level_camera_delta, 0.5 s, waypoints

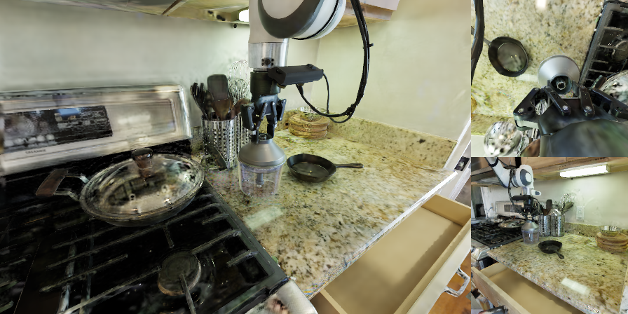R 72 190 483, 1 100 0, -78 0 -62, 56. Camera 355, 0 46 89, 100 1 0

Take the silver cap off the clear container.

R507458496500501500460
